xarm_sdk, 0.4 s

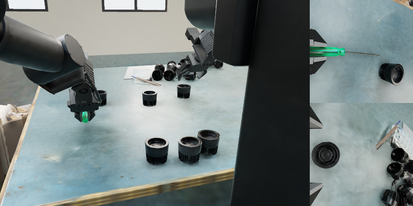R 560 -174 95, 64 7 -77, 10 -99 0, 87. L 385 255 41, 63 0 -78, -1 -100 -1, 17. Camera -419 270 371, 90 -28 -34, -29 -96 1
right.set_servo_cartesian([559.5, -174.0, 94.6, -180.0, -40.0, 5.9])
right.set_gripper_position(690)
left.set_servo_cartesian([385.3, 254.7, 41.5, -179.5, -38.8, -1.0])
left.set_gripper_position(135)

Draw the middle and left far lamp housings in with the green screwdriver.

right.set_servo_cartesian([559.6, -173.7, 94.8, -180.0, -40.0, 5.9])
right.set_gripper_position(699)
left.set_servo_cartesian([381.2, 253.9, 20.4, -179.9, -38.3, -0.6])
left.set_gripper_position(238)
